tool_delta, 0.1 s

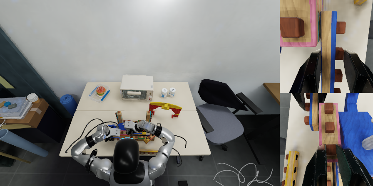R -87 887 363, -71 70 0, 0 0 100, 13. L -187 930 332, 27 96 -1, 0 -1 -100, 27. Camera 1030, 0 78 63, 100 -1 0

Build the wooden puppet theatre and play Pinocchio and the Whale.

R500500500500500500487 L500500500500500500489
